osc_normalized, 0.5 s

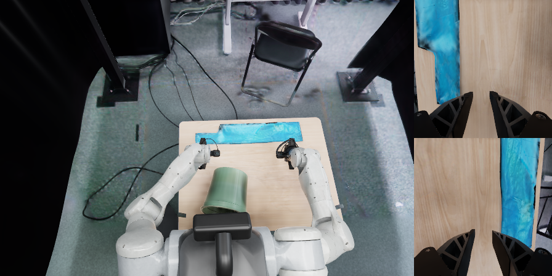R 449 -381 82, 43 1 -90, 90 -3 43, 22. L 460 30 73, 33 -14 -94, -94 3 -33, 22. Camera 21 32 1316, 39 -1 -92, -3 -100 0

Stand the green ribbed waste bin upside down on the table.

[-0.514, 0.487, 0.090, 0.307, 0.247, -0.048, 0.83, -0.437, 0.044, 0.098, -0.183, 0.246, -0.137, 0.81]
